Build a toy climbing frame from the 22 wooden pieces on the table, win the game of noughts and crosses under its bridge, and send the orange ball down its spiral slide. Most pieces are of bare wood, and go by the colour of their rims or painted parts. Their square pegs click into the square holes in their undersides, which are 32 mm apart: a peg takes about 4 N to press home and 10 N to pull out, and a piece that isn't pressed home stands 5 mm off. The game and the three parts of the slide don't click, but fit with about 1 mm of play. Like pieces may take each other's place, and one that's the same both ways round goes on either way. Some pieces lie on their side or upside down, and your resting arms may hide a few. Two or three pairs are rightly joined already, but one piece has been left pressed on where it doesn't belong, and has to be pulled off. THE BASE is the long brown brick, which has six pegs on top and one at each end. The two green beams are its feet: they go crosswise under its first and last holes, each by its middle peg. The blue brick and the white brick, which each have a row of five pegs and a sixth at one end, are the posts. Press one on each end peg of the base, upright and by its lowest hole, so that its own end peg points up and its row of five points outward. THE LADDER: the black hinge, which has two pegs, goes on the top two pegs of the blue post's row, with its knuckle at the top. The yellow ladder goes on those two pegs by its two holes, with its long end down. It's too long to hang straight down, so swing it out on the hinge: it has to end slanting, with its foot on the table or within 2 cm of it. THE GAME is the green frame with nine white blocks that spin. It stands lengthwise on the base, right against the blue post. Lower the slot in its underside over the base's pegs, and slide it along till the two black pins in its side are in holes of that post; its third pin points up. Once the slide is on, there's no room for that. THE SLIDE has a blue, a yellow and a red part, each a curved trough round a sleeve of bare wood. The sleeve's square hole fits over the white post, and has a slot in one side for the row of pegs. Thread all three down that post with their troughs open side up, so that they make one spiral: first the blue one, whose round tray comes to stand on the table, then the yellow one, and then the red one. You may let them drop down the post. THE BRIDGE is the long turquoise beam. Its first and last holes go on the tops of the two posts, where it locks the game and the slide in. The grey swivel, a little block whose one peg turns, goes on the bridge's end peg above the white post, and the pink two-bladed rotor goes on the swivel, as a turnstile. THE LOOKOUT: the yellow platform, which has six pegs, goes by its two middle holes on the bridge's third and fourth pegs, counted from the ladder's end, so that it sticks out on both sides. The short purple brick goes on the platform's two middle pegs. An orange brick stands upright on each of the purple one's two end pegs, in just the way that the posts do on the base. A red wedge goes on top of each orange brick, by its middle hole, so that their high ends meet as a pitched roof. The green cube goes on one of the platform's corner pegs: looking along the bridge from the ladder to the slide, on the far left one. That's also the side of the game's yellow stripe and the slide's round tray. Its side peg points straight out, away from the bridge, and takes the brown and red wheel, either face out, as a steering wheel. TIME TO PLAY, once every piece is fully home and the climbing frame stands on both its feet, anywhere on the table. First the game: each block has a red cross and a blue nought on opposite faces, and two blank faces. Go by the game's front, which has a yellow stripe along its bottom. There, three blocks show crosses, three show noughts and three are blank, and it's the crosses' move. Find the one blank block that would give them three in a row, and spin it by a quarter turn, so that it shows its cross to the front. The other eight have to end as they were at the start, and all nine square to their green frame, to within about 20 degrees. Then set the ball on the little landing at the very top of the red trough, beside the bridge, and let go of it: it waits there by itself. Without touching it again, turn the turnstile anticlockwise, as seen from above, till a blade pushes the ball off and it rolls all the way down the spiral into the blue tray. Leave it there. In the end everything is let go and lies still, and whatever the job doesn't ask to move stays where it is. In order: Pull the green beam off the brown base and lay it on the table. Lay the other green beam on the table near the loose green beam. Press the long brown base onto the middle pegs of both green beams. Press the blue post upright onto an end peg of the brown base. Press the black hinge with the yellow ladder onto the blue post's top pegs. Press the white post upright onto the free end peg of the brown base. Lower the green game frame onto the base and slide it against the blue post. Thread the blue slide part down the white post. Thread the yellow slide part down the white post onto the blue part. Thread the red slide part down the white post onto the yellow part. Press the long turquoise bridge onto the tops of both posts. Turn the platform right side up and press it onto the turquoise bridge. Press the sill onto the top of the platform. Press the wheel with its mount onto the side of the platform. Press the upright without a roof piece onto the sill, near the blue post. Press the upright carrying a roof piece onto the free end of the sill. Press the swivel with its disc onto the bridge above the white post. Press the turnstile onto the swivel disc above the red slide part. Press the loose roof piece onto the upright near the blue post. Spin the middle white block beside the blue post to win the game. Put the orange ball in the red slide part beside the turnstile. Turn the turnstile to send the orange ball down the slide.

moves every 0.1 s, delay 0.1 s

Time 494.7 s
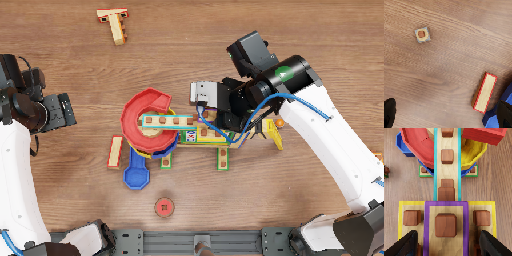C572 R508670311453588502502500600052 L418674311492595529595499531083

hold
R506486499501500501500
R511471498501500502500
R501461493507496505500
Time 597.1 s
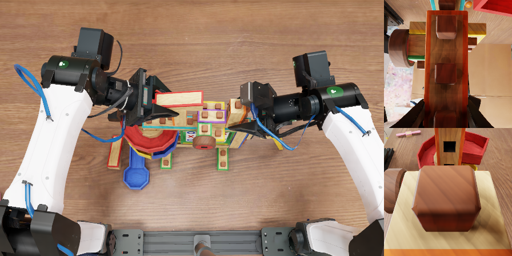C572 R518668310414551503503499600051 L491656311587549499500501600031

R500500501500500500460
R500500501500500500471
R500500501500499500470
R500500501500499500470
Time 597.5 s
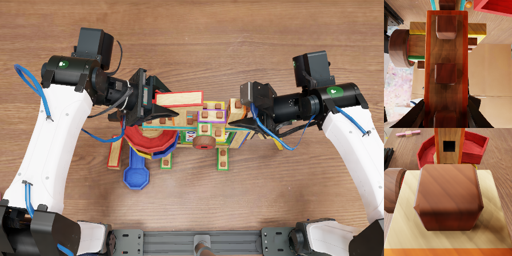C572 R518668310414551503503499600031 L491656311587549499500501600031

hold
hold
hold
hold
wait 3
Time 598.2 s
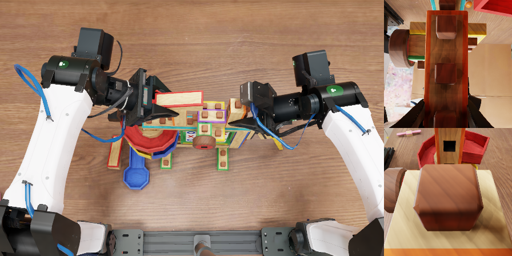C572 R518668310414552502502499600031 L491656311587549499500501600031

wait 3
L504499500
L507499499501500500490
L509499498
L506499497
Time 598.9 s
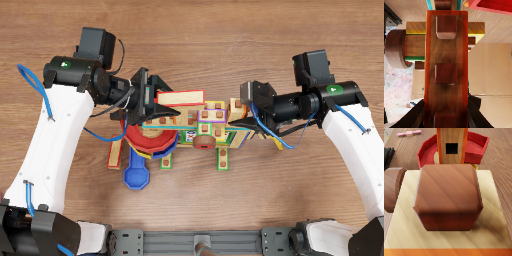C572 R518668310414552502502500600031 L492656312587549499501500600031

L503497497
L502496497
L501496497
L501496497
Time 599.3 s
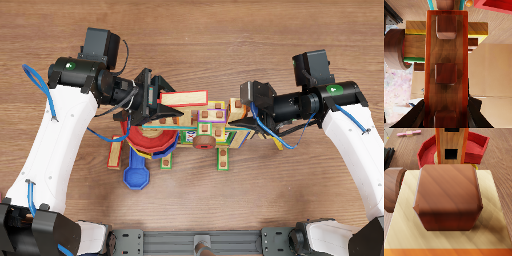C572 R518668310414552502502500600031 L493657311587549498501502600031

L501496497
L501496497
L501497498
hold
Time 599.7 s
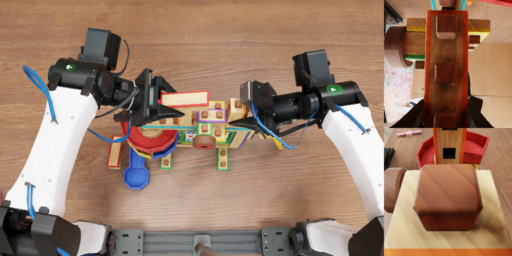C572 R518668310414552502502500600031 L494656311587549499501501600031

hold
hold
L501501500
hold
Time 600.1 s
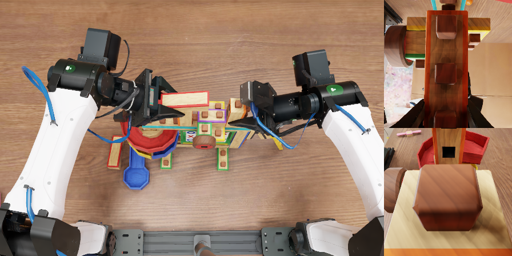C572 R518668310414552502502500600031 L494656311587549499500501600031

hold
hold
L501499500
hold
hold
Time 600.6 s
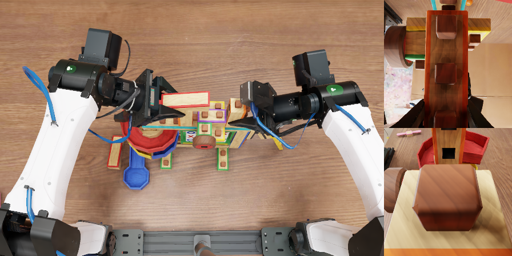C572 R518668310414552502502500600031 L494656311587550499500501600031

L504499500
L506500500
L505500499
L502500500
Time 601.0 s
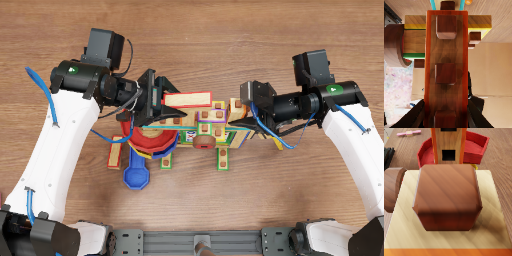C572 R518668310414552502502500600031 L495656311587550500501500600031

hold
hold
R495494495500498503490 L510493495499503495490
R489489491499496507490 L519486490499506491490
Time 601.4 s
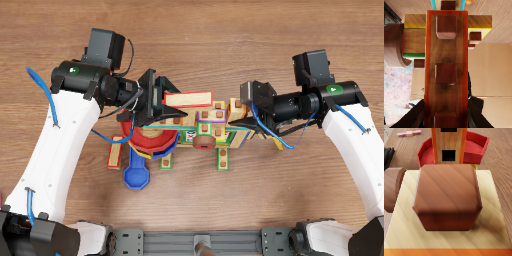C572 R518668310414552502502500600031 L495656311587550500500500600031

R484484488499493510490 L522480485498509486490
R480479484498491513490 L524473481497511482490
R479477483498491514490 L524471480497512481490
R478475482498490515490 L525469478497513480490
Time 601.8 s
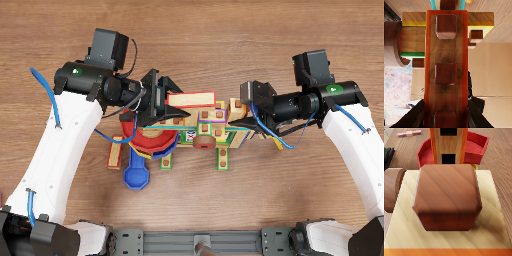C572 R518668310414552502502500600031 L497656311587550500500500600031

R478475482498490515490 L525469478497513480490
R478475482498490515490 L525469479497512480490
R485483488499494510490 L520475483497510483490
R491489492499497506490 L517479485497508486490
R494492494499498504490 L515481487497508488490
R496494496499499503490 L512486490498506491490
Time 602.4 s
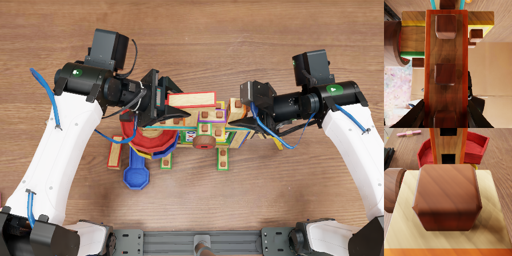C572 R518668310414552502502500600031 L497656311587549500500500600031

R499496497499500502490 L509489493499504493490
R501498498499501501490 L507492495498503495490
R500498498 L507492495498503495490
R500498498 L505494496499502496490
R500499498 L503496498499501497490
R500499499500501500490 L501498499499501499490
R500500499 L499500500499500500490
L498502501499499501490
L499501501
L499500501
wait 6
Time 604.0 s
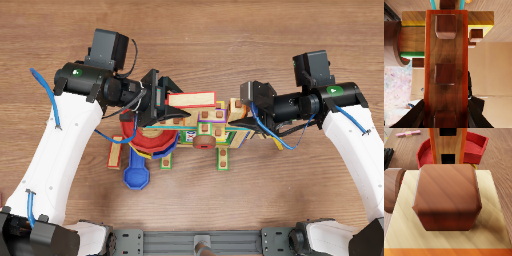C572 R518668310414551503503499600031 L497656311587550500500500600031

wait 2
L500500502501500500523
L500500502501500500523
L500500501501500500519
hold
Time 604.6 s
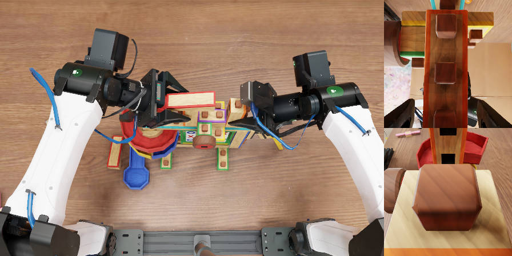C572 R518668310414551503503499600031 L497656311587550500500500600052

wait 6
R500500500500499500520
R500500500500499500520
R500500500500499500516
hold
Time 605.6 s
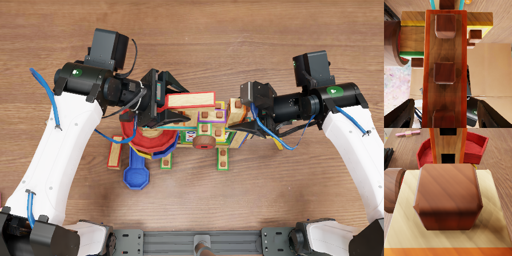C572 R518668310414551503503499600050 L497656311587550500500500600052

hold
hold
R510494502499500500500 L490494503
R521488502498501500500 L481488506501500499500
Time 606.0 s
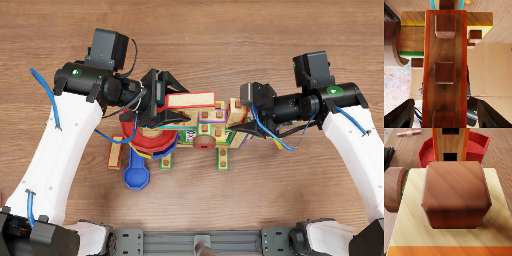C572 R519668309415552502502501600050 L496656310587550500500501600052

R532484507500502499500 L476483509503500498500
R537484509502502498500 L476484510505500498500
R528489509504500499500 L484489507504501498500
R525497510502504495500 L482494510505501500500
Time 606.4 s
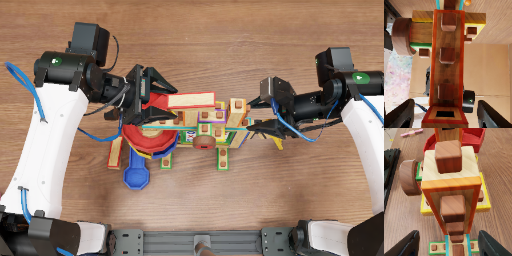C572 R529663308416554501507508599050 L489651311586551500498502600052

R525503509496509491500 L477498513503499501500
R527506509493514488500 L469506520503497503500
R526507509492516488500 L466512525504495505500
R521505507493514490500 L471514522504496505500
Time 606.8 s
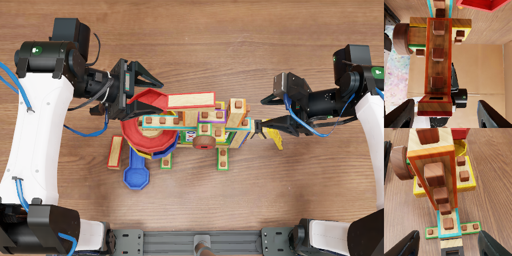C572 R536664310420560506515509599050 L481650314586551504496500600052

R520504505492514491500 L470517522503495506500
R520506506492515491500 L468519523502494507500
R521507506491516491500 L465521525502493508500
R521507505491517491500 L462523523501493508500
